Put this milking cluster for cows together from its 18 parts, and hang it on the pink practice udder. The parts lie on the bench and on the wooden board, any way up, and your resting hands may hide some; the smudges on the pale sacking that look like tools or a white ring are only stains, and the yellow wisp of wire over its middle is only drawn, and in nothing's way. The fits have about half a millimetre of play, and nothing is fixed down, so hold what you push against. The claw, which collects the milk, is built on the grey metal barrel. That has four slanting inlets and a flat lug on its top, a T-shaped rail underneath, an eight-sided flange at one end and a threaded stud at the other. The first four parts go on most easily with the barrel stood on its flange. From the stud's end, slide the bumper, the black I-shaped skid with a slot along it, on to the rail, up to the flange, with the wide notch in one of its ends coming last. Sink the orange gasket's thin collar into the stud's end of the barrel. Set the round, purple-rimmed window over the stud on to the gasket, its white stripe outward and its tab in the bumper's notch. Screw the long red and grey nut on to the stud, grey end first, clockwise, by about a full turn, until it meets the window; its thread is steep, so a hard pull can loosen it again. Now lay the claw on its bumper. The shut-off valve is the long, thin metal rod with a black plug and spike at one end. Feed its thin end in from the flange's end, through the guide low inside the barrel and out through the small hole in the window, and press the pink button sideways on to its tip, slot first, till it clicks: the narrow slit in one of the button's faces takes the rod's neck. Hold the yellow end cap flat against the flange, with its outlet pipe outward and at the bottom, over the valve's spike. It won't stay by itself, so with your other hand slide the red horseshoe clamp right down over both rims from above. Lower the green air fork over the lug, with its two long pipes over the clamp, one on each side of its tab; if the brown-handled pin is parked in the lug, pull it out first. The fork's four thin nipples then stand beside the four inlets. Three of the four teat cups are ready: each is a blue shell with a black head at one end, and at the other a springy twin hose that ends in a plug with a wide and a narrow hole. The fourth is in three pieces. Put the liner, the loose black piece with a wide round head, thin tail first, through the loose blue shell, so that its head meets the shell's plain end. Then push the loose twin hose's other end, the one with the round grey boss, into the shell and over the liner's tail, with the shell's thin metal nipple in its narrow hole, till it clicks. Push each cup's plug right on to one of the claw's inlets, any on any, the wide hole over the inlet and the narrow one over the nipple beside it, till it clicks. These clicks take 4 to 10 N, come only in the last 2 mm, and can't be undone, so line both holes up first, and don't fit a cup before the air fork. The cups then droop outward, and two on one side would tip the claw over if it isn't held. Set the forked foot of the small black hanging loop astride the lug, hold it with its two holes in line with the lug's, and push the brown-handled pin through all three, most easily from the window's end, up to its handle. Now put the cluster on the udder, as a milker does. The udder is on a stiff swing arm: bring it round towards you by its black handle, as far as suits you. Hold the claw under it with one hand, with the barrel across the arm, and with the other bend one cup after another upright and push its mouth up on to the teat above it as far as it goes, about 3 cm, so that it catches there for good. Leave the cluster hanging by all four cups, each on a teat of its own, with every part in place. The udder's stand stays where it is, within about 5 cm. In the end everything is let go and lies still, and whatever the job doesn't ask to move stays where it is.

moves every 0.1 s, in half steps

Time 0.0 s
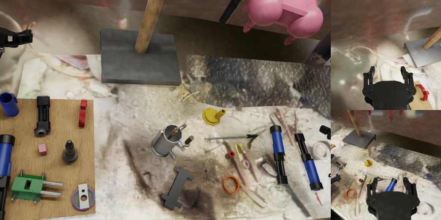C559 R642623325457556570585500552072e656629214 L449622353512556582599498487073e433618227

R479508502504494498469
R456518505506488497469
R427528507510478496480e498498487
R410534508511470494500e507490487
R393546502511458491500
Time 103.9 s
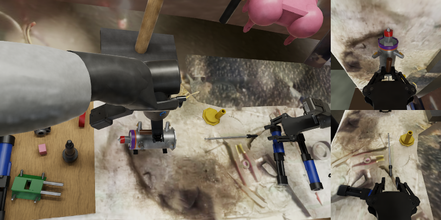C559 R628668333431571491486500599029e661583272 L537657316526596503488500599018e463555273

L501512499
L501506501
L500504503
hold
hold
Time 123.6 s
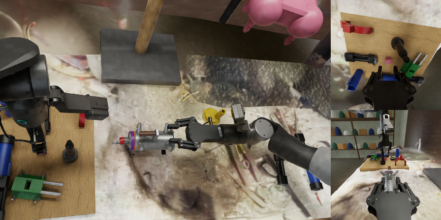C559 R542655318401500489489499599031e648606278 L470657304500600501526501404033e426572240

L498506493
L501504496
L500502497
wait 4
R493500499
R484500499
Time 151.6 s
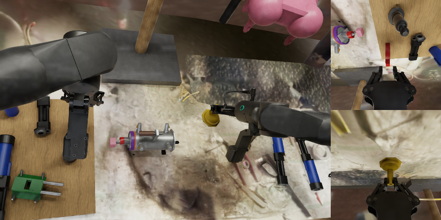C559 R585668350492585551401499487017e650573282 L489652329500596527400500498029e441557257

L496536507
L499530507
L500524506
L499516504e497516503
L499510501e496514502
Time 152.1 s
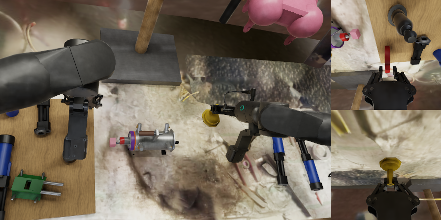C559 R585668350492585551401499487017e650573282 L489658331499597526400500498029e442560259

L501504501
hold
hold
hold
L499500501503500500471
L500500500503500500471
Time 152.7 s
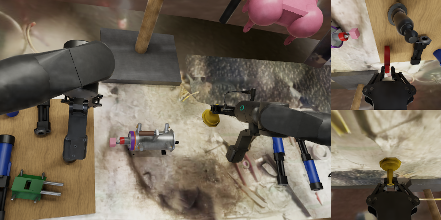C559 R585668350492585551401499487017e650573282 L489658331499596527400500498015e441561259

L501500499500500500483
L501500499499500499490
L501500499499500499490
L501500499500500500490
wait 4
R501488499 L500490500
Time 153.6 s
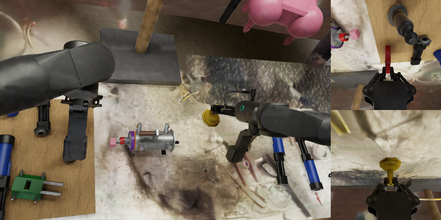C559 R585668350492586551401499487017e651572282 L489658331499596527400500498011e441561259

R500478500 L500478500
R500460503 L501464501
R499450504 L501454501
R494452497490508507490 L511436508503514506490
R490460490479518516490 L519422515507528513490
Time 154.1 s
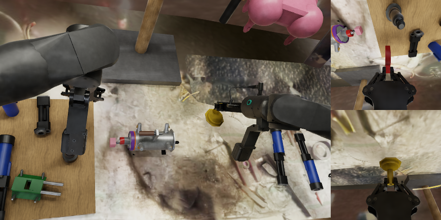C559 R584660347491589545401495491017e652570280 L490647331498596527400497505011e441556257

R488470489474528525490 L543410508512540520490
R487484485468532528490 L561406494515546522490
R487492482465534528490 L553426445512532514490
R488496483465534528490e507522498 L530450405507514507490
R487500482465534528490e508528497 L556490410500492497490e504474484
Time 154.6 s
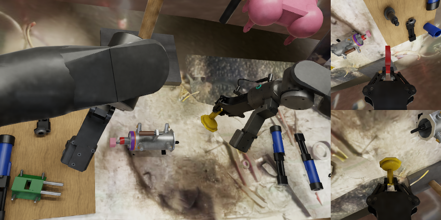C559 R580658340478595520407473525017e653571280 L501630320494593536405484526012e445547254

R487504479464534529490 L591518437498478490490e546474530
R487506479464534529490 L614534471497476492490
R490510482465534528490 L619540492496478493490
R488514480465534528490 L623542510494478492490
R488514480462534528490 L622544514494478489490e615506565
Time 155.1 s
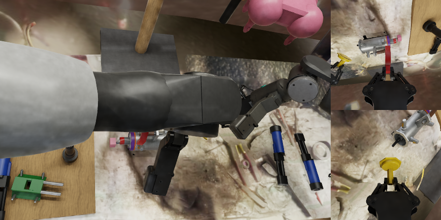C559 R575661333455589498428465561017e655578278 L530639315495595531400494504012e464544267

R488516480462534528490 L609540516496480490490e606508549
R490520479465534528490 L589536516497482494490
R488524478465534528490 L570530514497484494490
R488526478462534528490e511546486 L558524509497488494490
R487528479462534528490e510548484 L536516506498492496490
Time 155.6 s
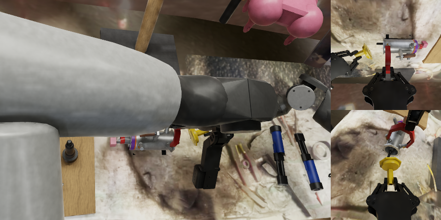C559 R571666326431572488459476588017e658586275 L548646319496596529401499490012e482548276

R488530478462534528490 L525512499
R488530480468530525490 L510508498
R491528483471526522490 L504502501
R494522486478520517490
R497520492483516512490 Le508492497
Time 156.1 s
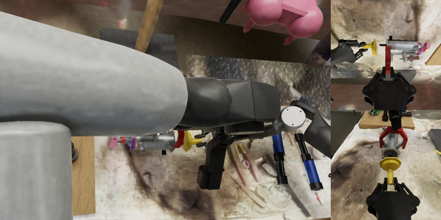C559 R568672321417554488483495598017e659594272 L550647318497596528401500489012e484549277

R497512497489510509490 Le508492497
R497506500494506506490
hold
R497498503
R499496504
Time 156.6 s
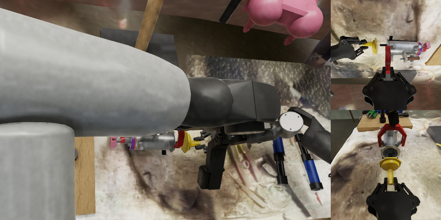C559 R568674320414550490488500599017e659596272 L551647318497596528401500489012e485548276

R499496504
R499496504
R499496504
R499496504
R499496504
R499498504
R499498501
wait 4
R496496499501504501490
R493496496504506501490
R486500492
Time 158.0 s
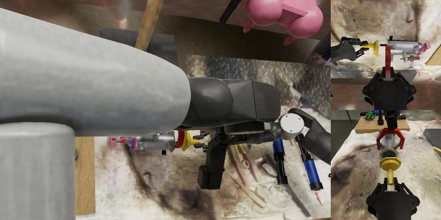C559 R566673321413549493491497600017e660596271 L551647318497596528401500489012e485548276

R477502492
R474502495
R474502495
R479502496
R482502496
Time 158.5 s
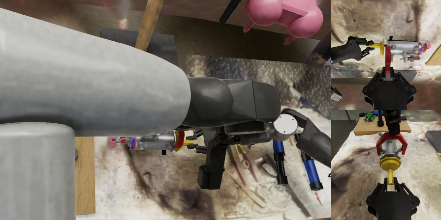C559 R561673320413549493491497600017e659596272 L551647318497596528401500489012e485548276

R489502497
R494502497
hold
hold
hold
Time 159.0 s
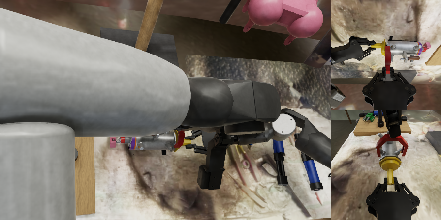C559 R560673320413549493491497600017e658596272 L551647318497596528401500489012e485548276

hold
hold
hold
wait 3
R499500501
R500502503500498503490
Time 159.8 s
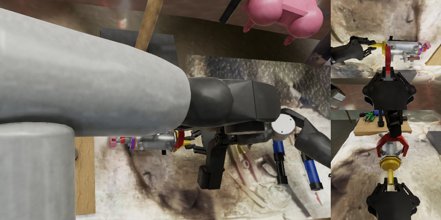C559 R560673320413549493490497599017e658596273 L551647318497596528401500489012e485548276

R499502501
R499502501
R494498500
R493498502
R493498502
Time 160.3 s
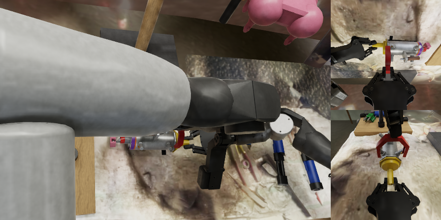C559 R559674320413549492490497599017e657597273 L551647318497596528401500489012e485548276

R494498500
R497500500
R497498500
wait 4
L501502499499500501490
L503504500496502502490
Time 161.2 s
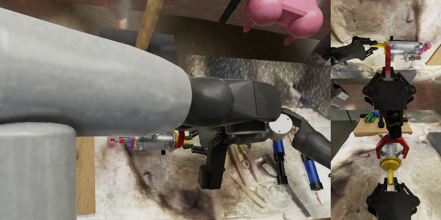C559 R558674320413549492490497599017e657597273 L551647318497596527401500489012e485548276

L501510501
L501514501499502501490
L500514500
L500510500
L499506501
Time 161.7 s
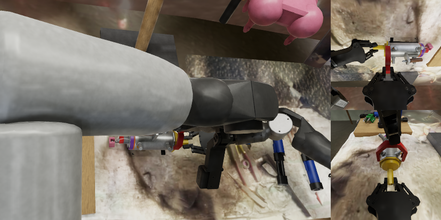C559 R558674320413549492490497599017e657597273 L551650318496596526400499491012e486550277

L500504500
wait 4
L497502500
L496500499500500497490
L496502499
L496502502
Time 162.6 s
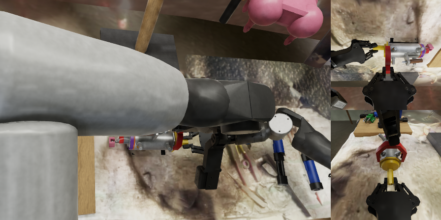C559 R558673320413549492490497599017e657597273 L551650318498596526400500491012e485550277

L497506500
L499508499
L499510499
L500510500
L500510500
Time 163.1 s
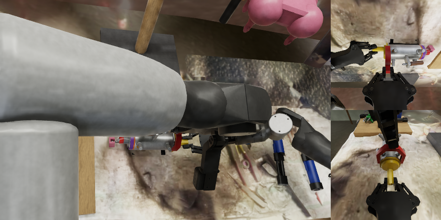C559 R558673320413549492490497599017e657597273 L551652318498596526400500491012e485551277

L500508500
L499506501
L500506500e494514506
L500504500e494514506
hold
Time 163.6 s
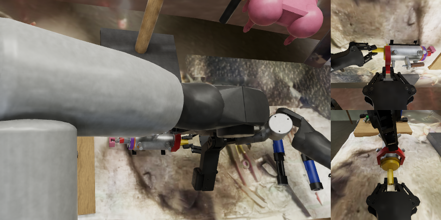C559 R558674320413549492490497599017e657597273 L551654318497596526400500491012e485553278

hold
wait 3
L500506500
L500510500501502501490
L500520500
L500524500
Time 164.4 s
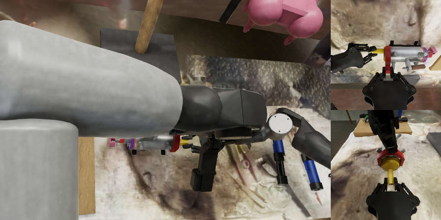C559 R558674320413549493490497599017e657597273 L551656318497596527400500491011e485554279

L499524499
L499518499
L499512499
L500508500e494516506
L500506500e494516506
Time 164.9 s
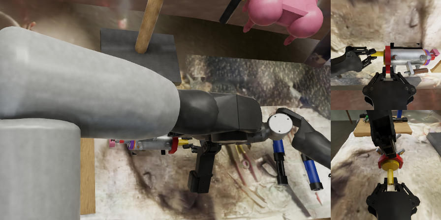C559 R558674320413549493490497599017e657597273 L551659318497596527400499492011e486556280

L500504500
hold
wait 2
L500500500500500500514
L500500500500500500512
L500500500500500500510
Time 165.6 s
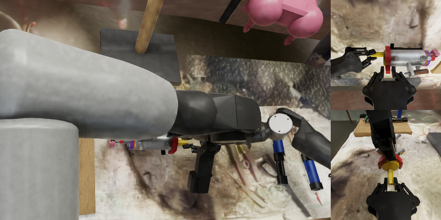C559 R558674320413549492490497599017e657597273 L551660318497596527400499492021e485557280

hold
hold
hold
L500488497
L500476494
L500460489497496497500
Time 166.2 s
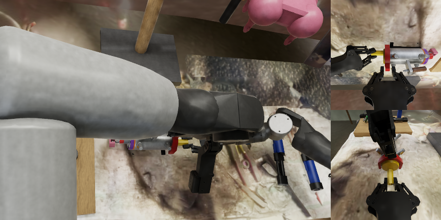C559 R558674320413549492490497599017e657597273 L550658318497596527400499492022e485556280

L497452486496492493500
L486458492487480482500
L476470496478466471500
L469478501474460467500
L470480499474462467500
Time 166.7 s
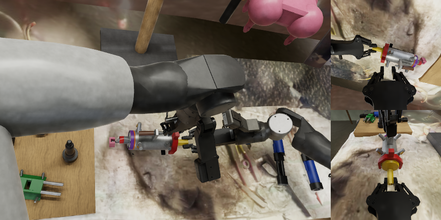C559 R558674320413549492490497599017e657597273 L545648316513599511407516466022e469557276

L472484501474462467500e432512476
L472486501474462467500e434514473
L465490502474462469500
L466492501472460468500
L472494501474460467500
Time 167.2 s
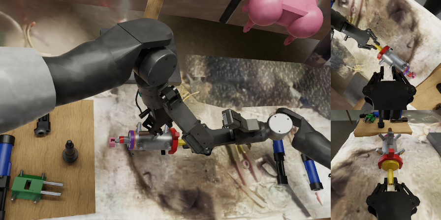C559 R558674320413549492490497599017e657597273 L539645315540592497432528432022e452563269

L470496502474460467500
L470500499474462467500
L469502501474462467500
L469506498472462468500
L467508499472462468500
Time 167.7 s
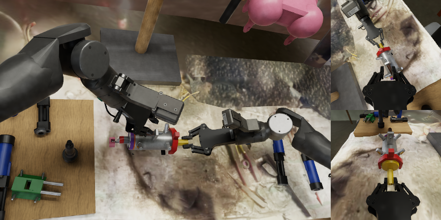C559 R558674320413549492490497599017e657597273 L531645315567574495467524408022e438573259

L469510501472460468500
L469514501472460468500
L472516498477466472500
L476516496480472475500
L482512496483478481500
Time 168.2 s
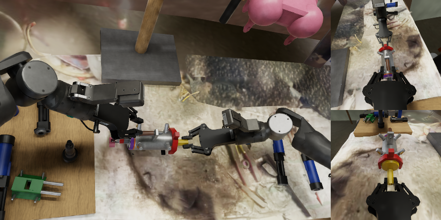C559 R558674320413549492490497599017e657597273 L525647315583555505501508400022e431581249

L484512499487482485500
L492508500491488489500e491520483
L494506500494492494500
hold
hold
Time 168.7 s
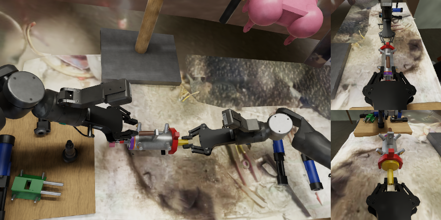C559 R558674320413549492490497599017e657597273 L523649315586550509509502400022e429584246

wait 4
L508506500500500494500
L514510500500500492500
L524518498501500487500
L531520499501500484500
L534522499500500489500
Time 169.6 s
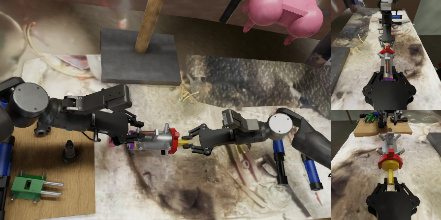C559 R558674320413549492490497599017e657597273 L528652315591541510510502400022e430588248

L533520501500500492500
L528514502
L521512501
L516506501
L510504501
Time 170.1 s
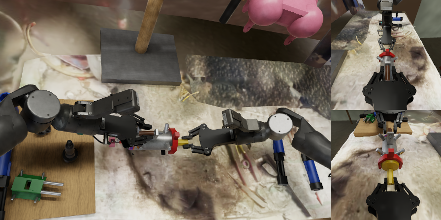C559 R558674320413549492490497599017e657597273 L533654315592539510510501400022e433591251

L506502500
hold
hold
hold
L500500500501502501478
L500500500501502501478
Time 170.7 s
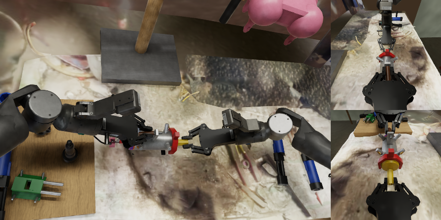C559 R558674320413549492490497599017e657597273 L534655316592539509510501400012e433591251

L500500500500500500489
L500500500500500500490
L500500500500500500490
L500500500500500500490
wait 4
L494500500499500507490
L490498499497500514490
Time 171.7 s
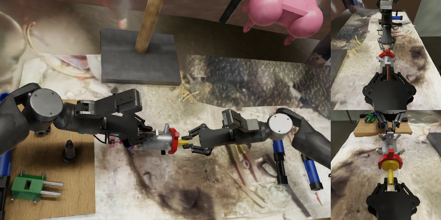C559 R558674320413549492490497599017e657597273 L533655316590542509510501400011e433590251

L483498498499500516490
L477496498500500514490
L474498498500500508490
L476498499
L482500499
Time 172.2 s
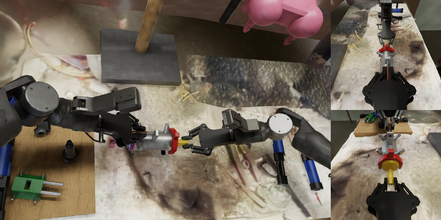C559 R558673320413549492490497599017e657597273 L529654315587549509509501400011e431587249

L483502500
L487502499
L492502500
L494500500
L497500500
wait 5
L487480505500496500490
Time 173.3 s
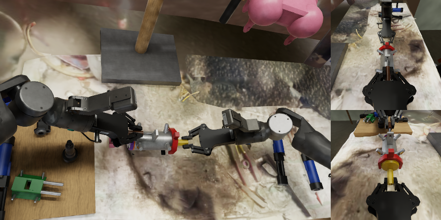C559 R558673320413549492490497599017e657597273 L526654315587549509510501400011e430586247

L479456508500492500490
L461430515501482499490
L448416520500476497490
L417438531500462497490
L396466542501452499490
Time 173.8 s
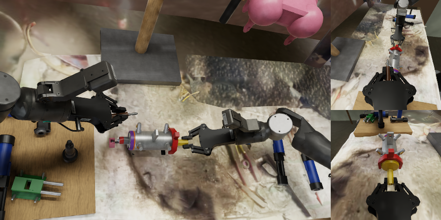C559 R558673320413549492490497599017e657597273 L512640321583548529533500406011e424582235

L397530535499454499490
L416576527499462499490
L438602515494472500490
L452596510496478502490e501532499
L472578506497486500490e504530504
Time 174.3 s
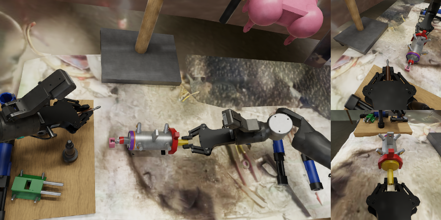C559 R558673320413549492490497599017e657597273 L494657327571549551558500418011e422586227

L482562505499490499490
L490540504
L494526500
L497512500
L500506500
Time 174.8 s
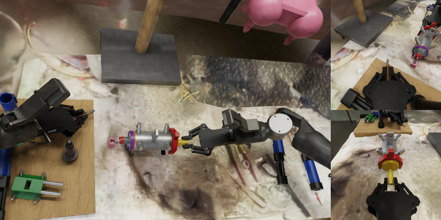C559 R558673320413549492490497599017e657597273 L491664328569549553561500421011e423589229

hold
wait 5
L500510497499498501490
L500520497497496503490
L503522497
L504518498
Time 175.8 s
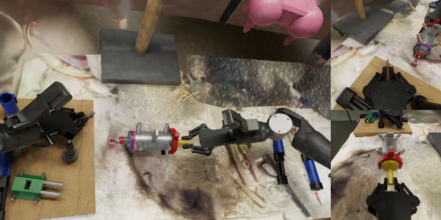C559 R558673320413549492490497599017e657597273 L492668328568550553562499421011e423589230

L500512500
L497506500
hold
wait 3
L500502500500500500514
L501502499500500500512
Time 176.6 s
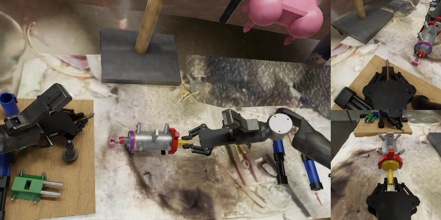C559 R558673320413549492490497599017e657597273 L491669328568550553562500421016e423590230

L501500499500500500510
hold
hold
hold
L491494492
L481488485
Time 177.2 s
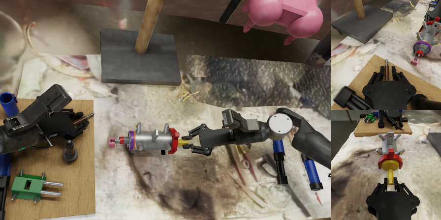C559 R558673320413549492490497599017e657597273 L491668326568550553562499421022e423589230

L473474494500504508500
L475466503500508517500
L485456533508516532500
L494456555514522546500
L503452564521524548500
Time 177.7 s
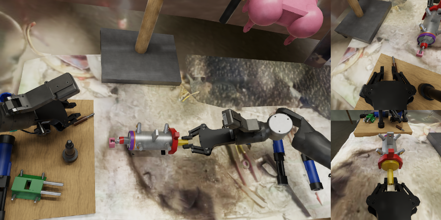C559 R558673320413549492490497599017e657597273 L486662331558566548549519415022e423585230

L503456558524526548500
L501462548526528545500
L504462542528528543500
L502466532529530539500
L505464530532532536500
